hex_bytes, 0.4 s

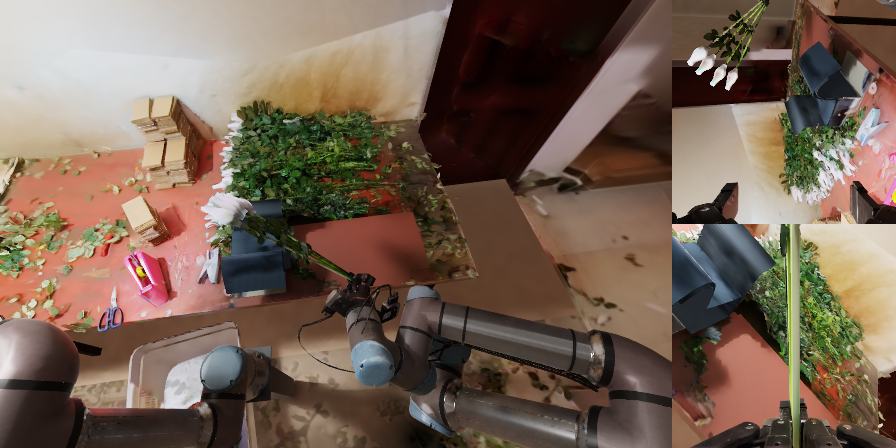R 29 801 315, -9 59 80, 62 -60 51, 7. L -768 715 169, 62 22 75, -20 97 -12, 88. Camera 1103, -2 85 53, 100 2 0

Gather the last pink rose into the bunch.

9287F77D17F88AE770FF1800800800800800800000
